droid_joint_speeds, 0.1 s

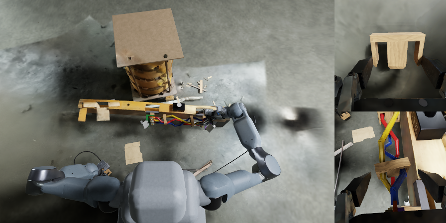R joints -23 25 -17 82 28 -4 -74, 454 -255 357, 6 71 -71, 100 -8 1, 79. L joints 18 -11 92 -94 -52 17 -2, 113 465 42, 0 0 -100, -72 -69 0, 72. Camera 57 -22 1546, 36 -2 -93, -2 -100 1

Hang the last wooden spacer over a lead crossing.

[-0.04, -0.04, 0.01, 0.06, 0.03, -0.01, 0.05, 0.23, 0.00, 0.00, 0.00, 0.00, 0.00, 0.00, 0.00, 0.42]
